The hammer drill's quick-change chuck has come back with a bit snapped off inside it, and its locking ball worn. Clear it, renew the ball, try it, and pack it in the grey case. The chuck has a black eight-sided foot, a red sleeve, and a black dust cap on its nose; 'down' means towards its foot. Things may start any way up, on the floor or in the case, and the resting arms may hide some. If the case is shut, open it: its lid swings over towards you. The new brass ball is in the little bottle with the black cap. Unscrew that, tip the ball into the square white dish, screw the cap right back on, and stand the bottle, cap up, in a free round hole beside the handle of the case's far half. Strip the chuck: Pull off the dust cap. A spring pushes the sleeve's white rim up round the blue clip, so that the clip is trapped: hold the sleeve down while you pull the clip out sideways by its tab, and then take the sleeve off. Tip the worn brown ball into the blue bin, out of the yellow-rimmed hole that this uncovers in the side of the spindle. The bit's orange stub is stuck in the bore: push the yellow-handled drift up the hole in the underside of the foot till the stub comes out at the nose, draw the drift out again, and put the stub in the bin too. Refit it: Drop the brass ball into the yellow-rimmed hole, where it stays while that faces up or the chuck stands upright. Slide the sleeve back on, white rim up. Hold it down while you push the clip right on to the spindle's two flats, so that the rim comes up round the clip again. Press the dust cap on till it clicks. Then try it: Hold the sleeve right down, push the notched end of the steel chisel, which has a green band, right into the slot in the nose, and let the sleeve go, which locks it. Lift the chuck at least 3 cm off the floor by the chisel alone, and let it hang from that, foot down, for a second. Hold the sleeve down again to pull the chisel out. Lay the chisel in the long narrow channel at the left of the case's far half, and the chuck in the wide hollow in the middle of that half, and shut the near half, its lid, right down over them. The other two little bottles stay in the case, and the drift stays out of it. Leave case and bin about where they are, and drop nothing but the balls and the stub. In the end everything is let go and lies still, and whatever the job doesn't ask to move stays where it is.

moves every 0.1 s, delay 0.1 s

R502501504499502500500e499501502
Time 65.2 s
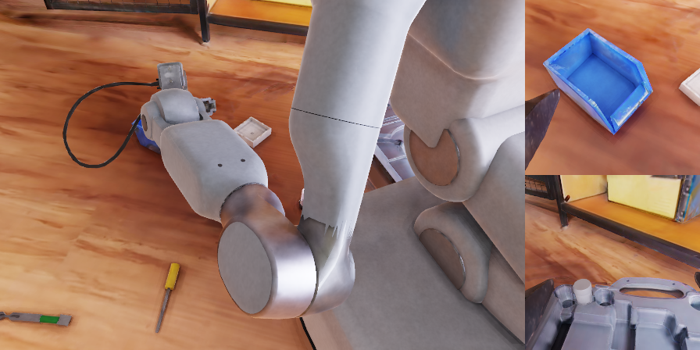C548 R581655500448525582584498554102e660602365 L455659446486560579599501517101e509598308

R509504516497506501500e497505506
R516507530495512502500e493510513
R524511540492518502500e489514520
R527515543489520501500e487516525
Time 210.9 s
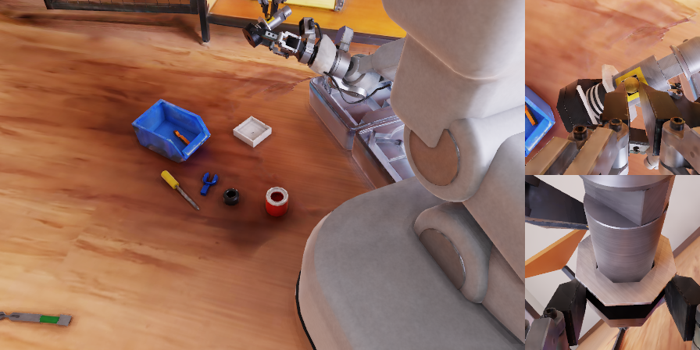C548 R492636488406466508482568571052e622608441 L504630494491589545599503514011e449547394

hold
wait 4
L500500500500500501514
L500500500500500501510
L500500500500500500506
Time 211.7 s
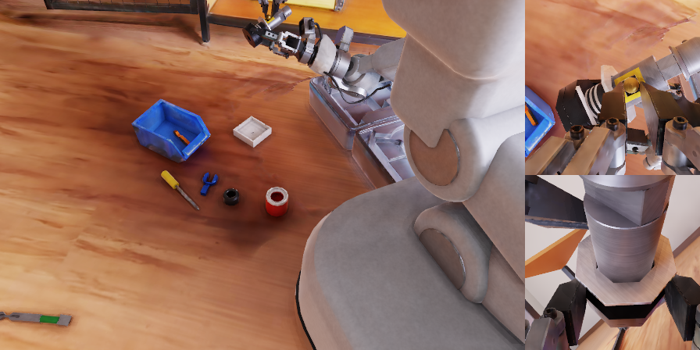C548 R492636488406466508482568571052e622608441 L504630494491589545599503514019e450546395

hold
hold
hold
L501485492
L503470484
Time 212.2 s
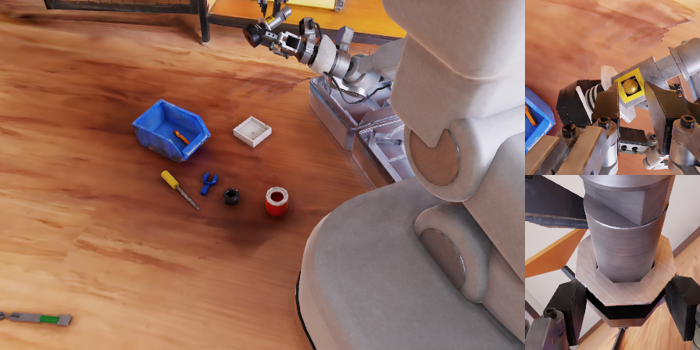C548 R492637488406466508482568571052e622608441 L505630493491589544599503514020e449546394

L503474491
L503489498
L500499498
hold
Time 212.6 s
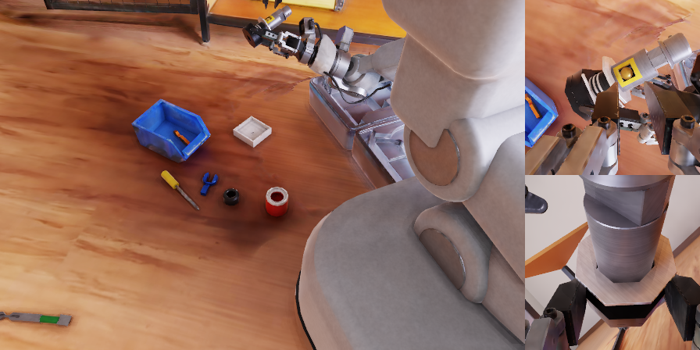C548 R492636488406466508482568571052e622608441 L506623490491589545599503514020e448543392

hold
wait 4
R502512490505496497490 L500500500500500500513
R504524481510492493490 L500500500500500500513
R504522488508495494490 L500500500500500500509
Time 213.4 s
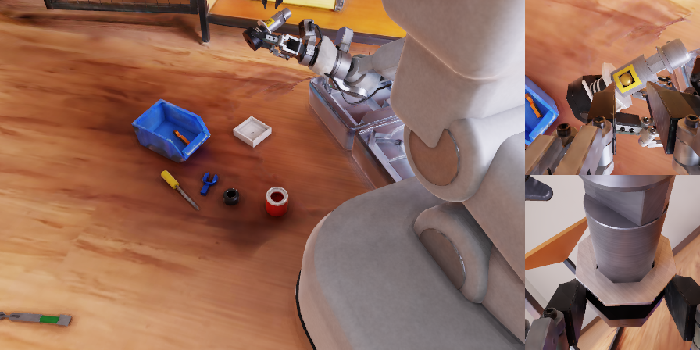C548 R493641483405470500480564574052e622607442 L505623490491589545599503514030e448543391

R504517492507496495490 L494511492501502500500e495494490
R504519488508495494490 L489521483501504500500e491496478
R505521486509494494490 L484529475500503500500
R504515493506497496490 L493519484
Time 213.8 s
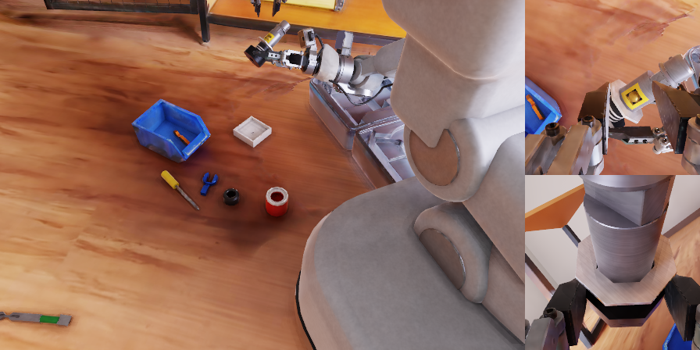C548 R494648477403478489478556580052e621606445 L501628485493588547599502510032e446542386

R503514494506497496490 L493520483500502500500
R503518489508495495490 L491523483501504500500
R505522488509495494490 L486531474499504499500e494499476
R503514493505497496490 L493520483e497496487
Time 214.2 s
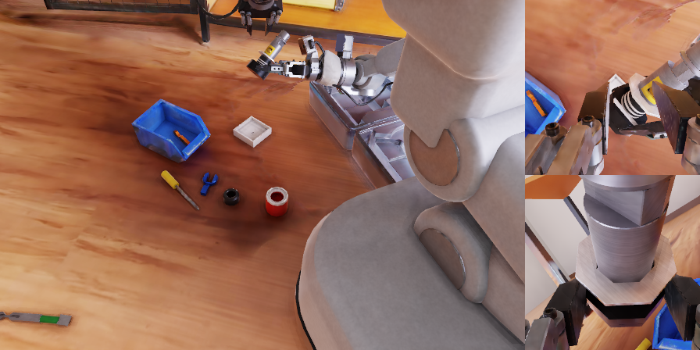C548 R495653473403484482477550583052e621605446 L498636480495587548600502506032e444544378

R503514493505497496490 L491519484500502500500
R504519490508495495490 L490521484502503500500
R505522487509494494490 L485530475500503500500
R503514493506497496490e501495507 L493521483
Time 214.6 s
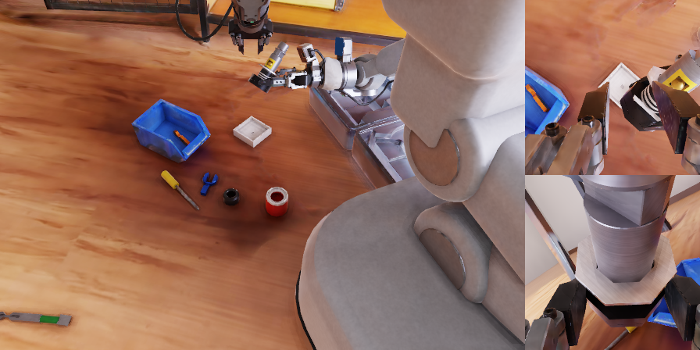C548 R497661467404494473473543586052e620603448 L493645472498587550600502501032e442543370

R502513493506497496490 L491520484500501500500
R504518489508495494490 L488523483501503500500
R504520486509494494490 L483531474499503500500
R503512492506497497490 L488521484
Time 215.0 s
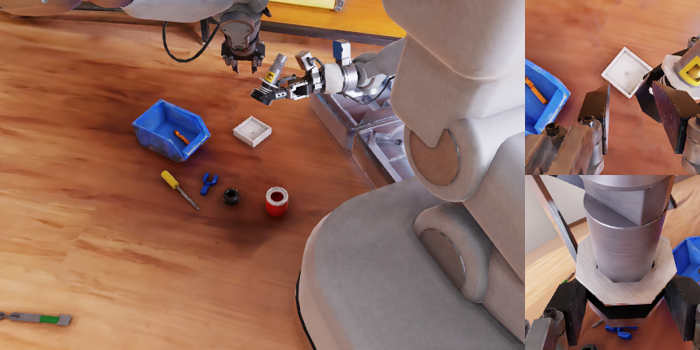C548 R498667463405503467471537588052e621602450 L490652466500586551600501497032e442544364

R502512493506497497490 L489520484500501500500
R503517489508495495490 L488523483502503500500
R504520487509494494490 L483531474500503500500
R502512493506497497490 L489522483
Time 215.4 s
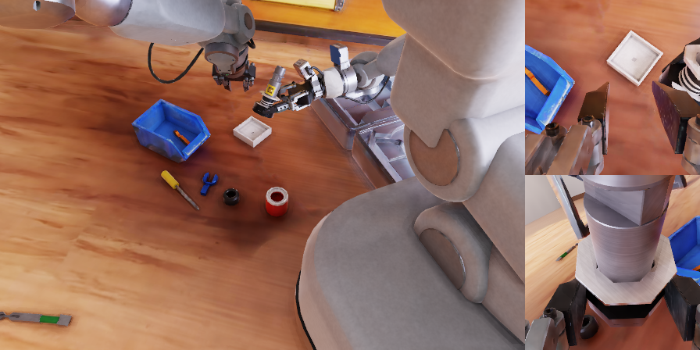C548 R499675457409514461466528590052e621601452 L485662458503585552600501493032e442544358

R502512493506497497490 L488520484499502500500
R504517490508496495490 L488523483501504500500
R504519486509494495490 L482531475500503501500
R502512492505496497490 L488522482
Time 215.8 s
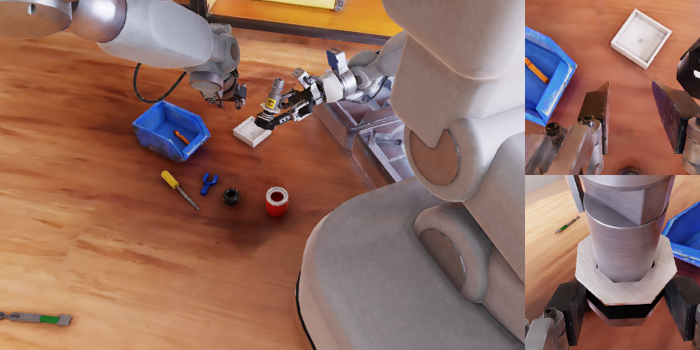C548 R501682453413524457461521590052e621600454 L481671452506585553599501488032e442545355

R501512492505497497490 L488520483500501500500e502505492
R502517490508496495490 L487523482501503500500e502507491
R504519485509494494490 L482531474500503500500
R502511492506496497490 L487519485
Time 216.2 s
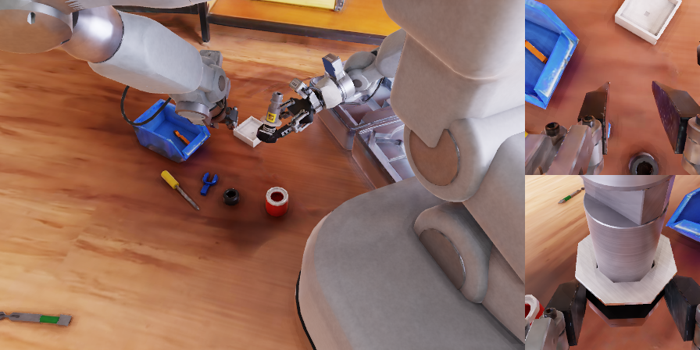C548 R501687449417533454457516589052e621599455 L478678446508584554599500485032e442546353

R502511492506497497490e501501499 L487520483500502501500
R502517490508496495490e500501499 L487523482501503500500
R502517486508495495490 L484532474499503500500
R501511491505497497490 L489521483
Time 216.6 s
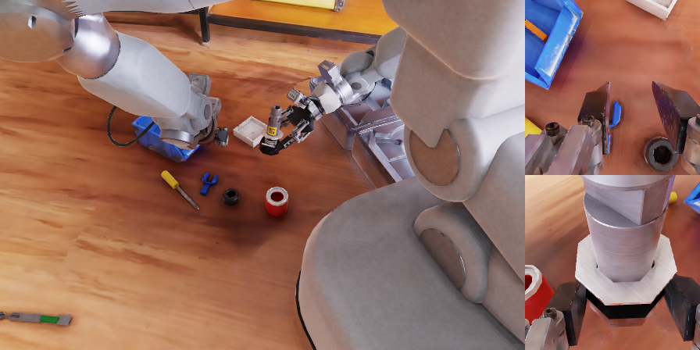C548 R503694444423543453452510587052e621598455 L473686440510583555598500482032e443548352

R500511490505496497490 L490520484500503501500
R501517489508495496490 L490523483501504500500
R501517486508495496490 L486529476500504500500
R501511490505497497490 L489521482
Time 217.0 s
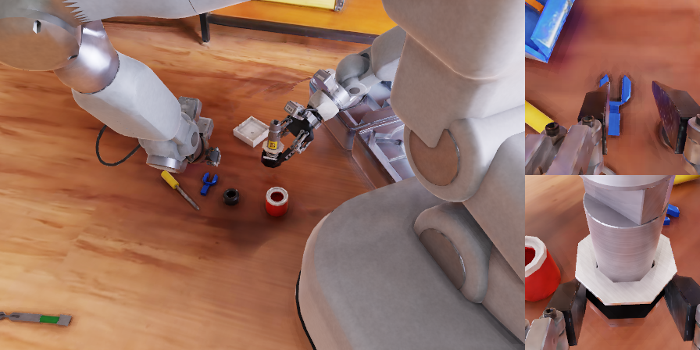C548 R504700440429552452447505584052e619598456 L469694433512582555597500478032e443551353

R500512494504498498490 L490518486500502501500e503510498
R499515497504498498490 L493515489e503511498
R500515497503499498490 L493515489500502500500
R501513498 L495512492
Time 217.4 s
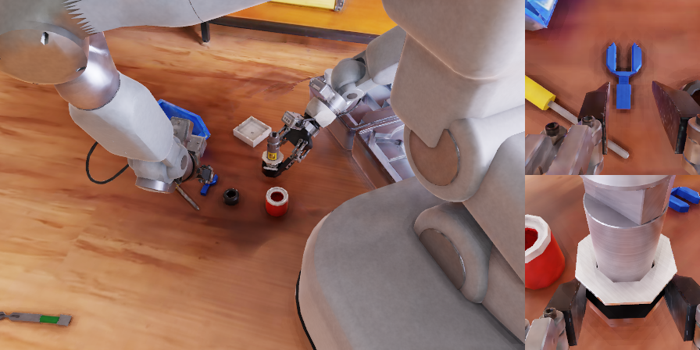C548 R504706436433558453443502582052e616598455 L465701427514582555597501475032e445555353

R502512499501500499490 L495510493
R501510499502499499490 L497508493500502500500
R500508499 L498508494
R500507499 L498508494
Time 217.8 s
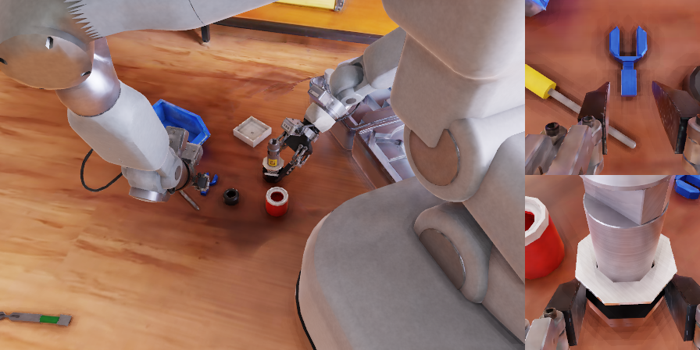C548 R505709436435559453442501581052e614599453 L463704425515582555596501473032e445557353

R500508499501500500490 L498507494
R501508499 L498507494
R500505500501500500490 L499505496
R500503501 L501503498
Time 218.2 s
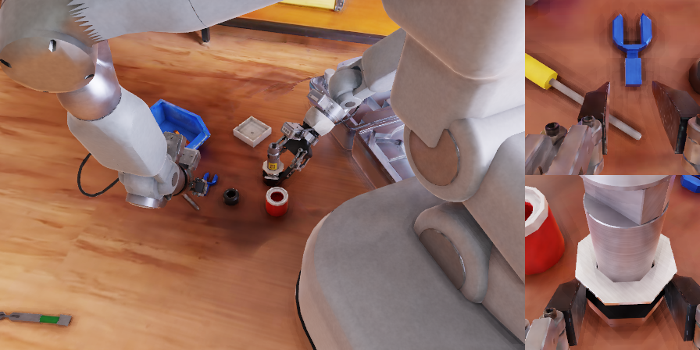C548 R505712435435560453441500581052e612600452 L462706424515582555596501473032e445558354

R499501501 L502502499
L502502500
L501502499
hold
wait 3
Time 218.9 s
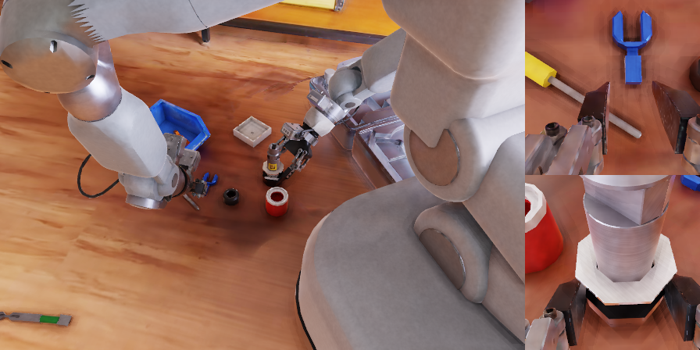C548 R505712435435560453442500581052e612600452 L462707423515582555596501473032e446558354

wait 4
R500500500500500500523
R500500500500500500523
R500501500500500499520
R501501501500500499507
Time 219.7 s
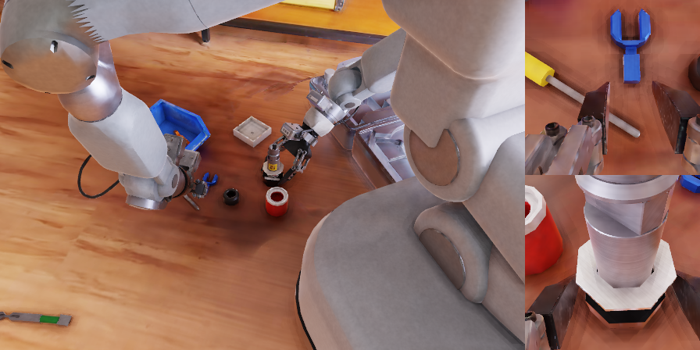C548 R505712435435560453441500581070e612600452 L462707423515582555596501473032e446559354

hold
R502501502
R502501501
R502501502
R517487513
R532472524
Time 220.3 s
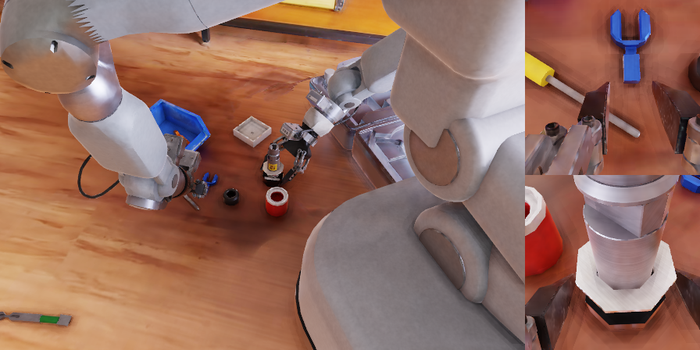C548 R506710435435560453441500581074e617599453 L462707423515582555596501473032e446559354

R537476514501505503500
R530482491500508508500
R531489472498508509500
R521493468497509507500
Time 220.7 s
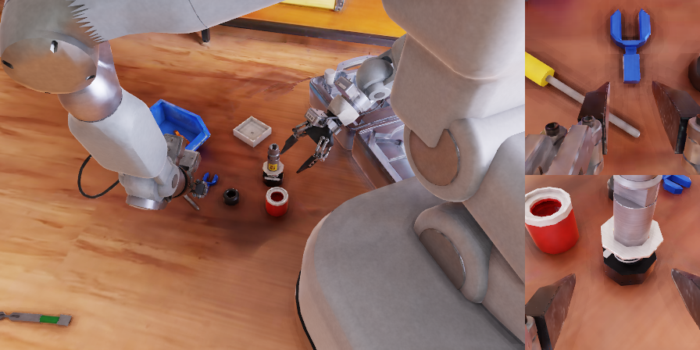C548 R520702438426554461450494587074e636596456 L462707423515582555596501473032e446559354

R511495463497511504500
R504494460497510504500
R505497472497506502500
R499504482497505500500
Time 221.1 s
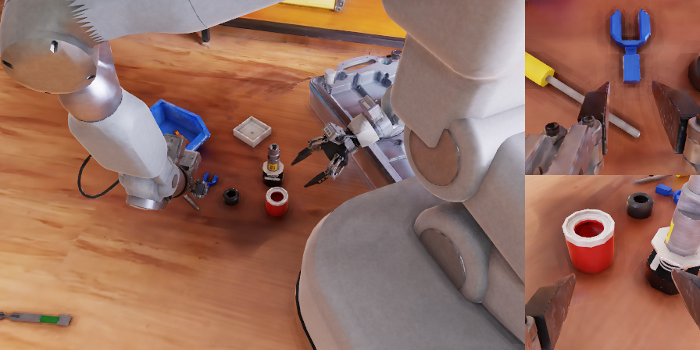C548 R522700426418549469462495592074e647599451 L462707423515582555596501473032e446559354

R494508487498506499500
R494509484498505498500
R496508487498504498500
R497506491499503499500
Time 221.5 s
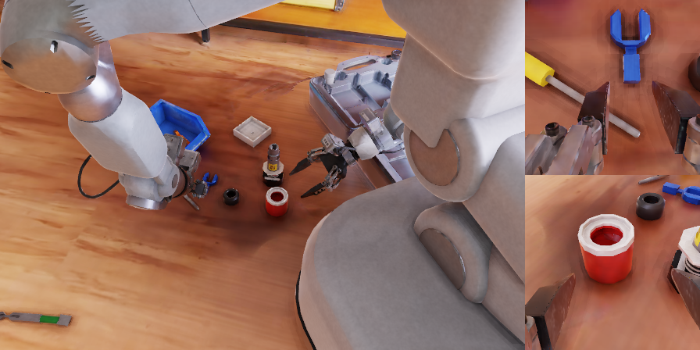C548 R519702419416548474469498595074e647602446 L462707423515582555596501473032e446559354

R498506493499502499500
R499506495499502498500e501506490
R499506496e501505490
R498504494499502499500
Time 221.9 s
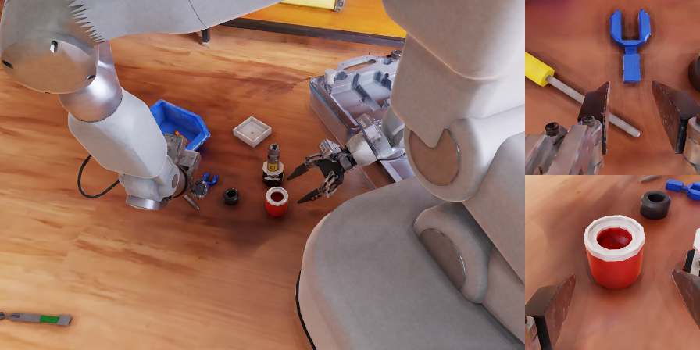C548 R518704417416549476472499596074e646604443 L462707423515582555596501473032e446559354

R499505493499502499500
R500505496
R502504499
R502503502
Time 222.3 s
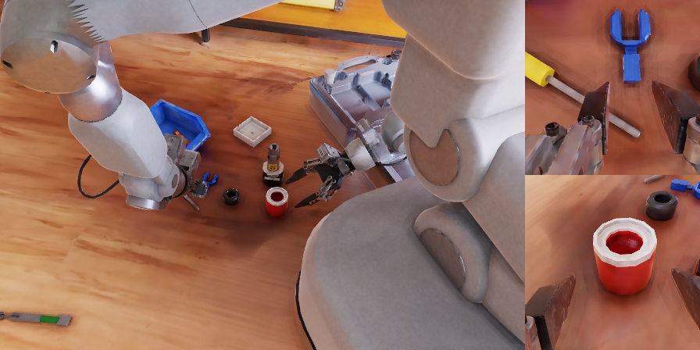C548 R517704415416549477474501596074e645605441 L462707423515582555596501473032e446559354

R502503502
R502503501
R502503501
R502503501
R502503501
R502502501
R502502501
R502502501
R502502501
R502502501
R502502501
R502501501
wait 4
R490507497
R482512495
R484509495
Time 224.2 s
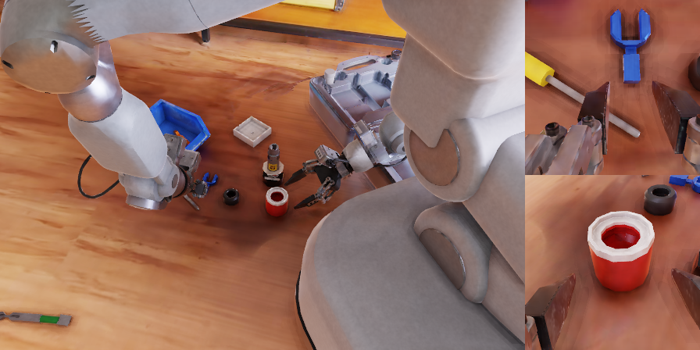C548 R515706415416550477474501597074e644606440 L462707423515582555596501473032e446559354

R491508498 L502506504
R493507499 L503510508
R491504497 L504511509
R493504497 L501508507
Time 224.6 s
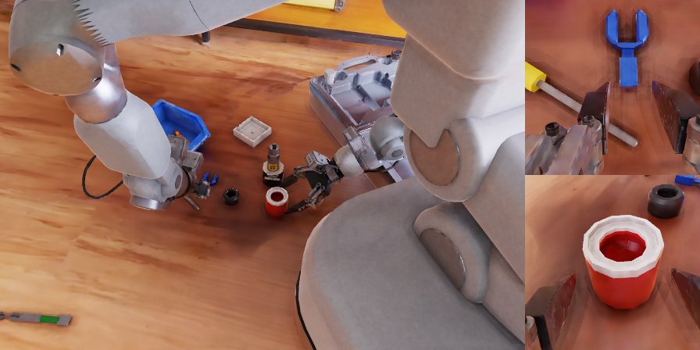C548 R510709414416550477474501597074e638608438 L463709425515582555596500473032e446561356

R495504498 L500507505
R496503498 L499506505
R495502498 L500505505
R495502498 L501505505
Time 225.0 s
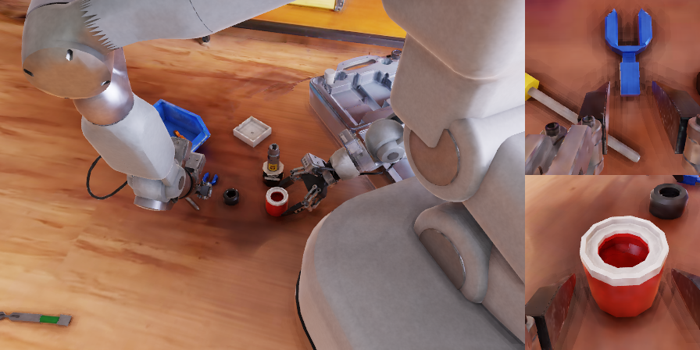C548 R508711413416550477474501597074e635609437 L464713427515582555596501473032e448564358

R495502498 L501506505
R497501499 L500503504
L499501501
hold
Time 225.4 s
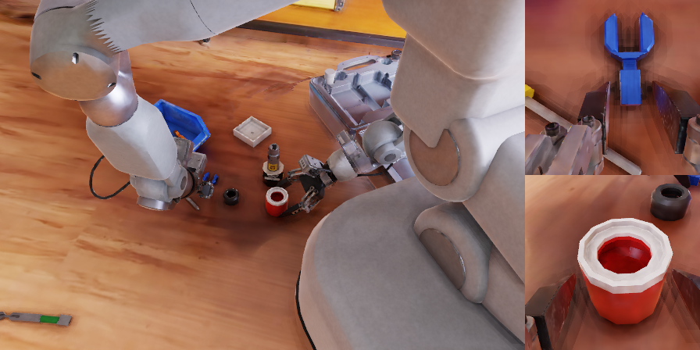C548 R507711413416550477474501597074e634609437 L464714429515582555596501473032e448566360

hold
hold
R499500499500501501460 L499501500500500500468
R499500500500501501460 L499501500500500500468
R500501500500500500460 L498501499500500500480
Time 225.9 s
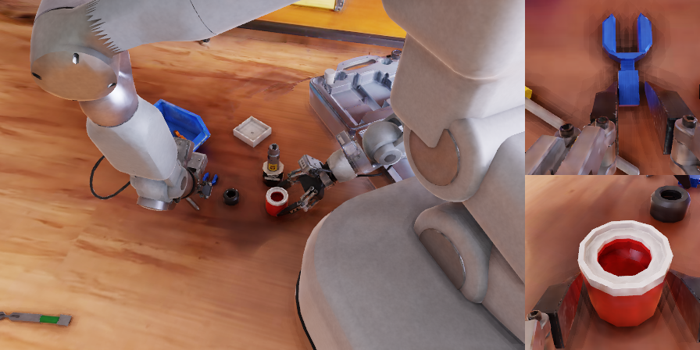C548 R507711413416549477474501597058e634609437 L465714429516582555596500472017e448566360

R500501501501500500460 L498500499500500500488
R500501501501500500460 L498500499500500500488
R501501501500500500460 L499500499500500500488
R500477500 L504481498499499499490
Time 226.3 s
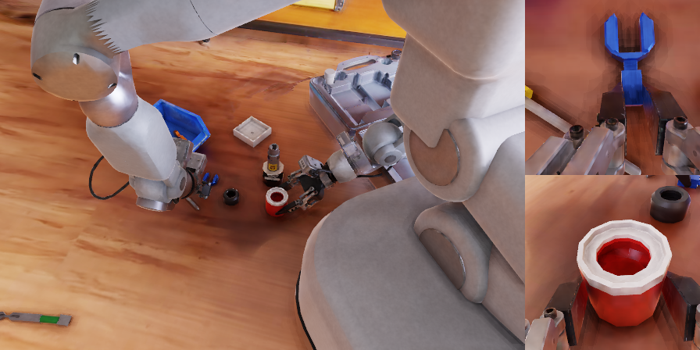C548 R507711413416549478475500597052e635609437 L465714429516582556596500472014e448565359

R499454500500501500490 L508461496497498499490
R491446501500504502490 L519464496498497498490
R487451499500506503490 L533477495498496496490
R489458498500507503490 L538486489496496495490
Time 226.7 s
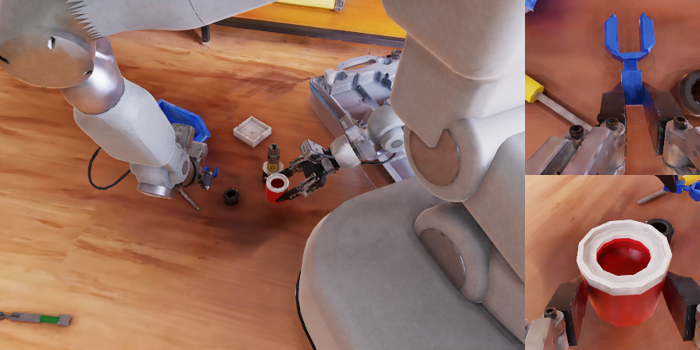C548 R506697414415550482479500598052e642606440 L468704426515584553597498476014e445557354

R494474498500505502490 L522490494498497497490
R494476504500507502490 L521490493500498499490
R494473513500511502490 L525487487500497500490
R492469513499512502490 L533487482499498499490e501495483
